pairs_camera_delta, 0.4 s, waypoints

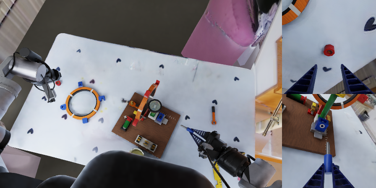R 230 169 822, -64 -43 64, 42 -89 -18, 15. L -448 -70 937, -8 13 99, -94 31 -12, 46. Camera 915, 0 -37 -93

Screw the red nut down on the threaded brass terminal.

R: position x=+0 y=+0 z=+0 rotation rx=+0.0 ry=+0.1 rz=+0.0 grip=-15 | L: position x=-4 y=+8 z=+52 rotation rx=+0.3 ry=-3.0 rz=-6.9 grip=+1
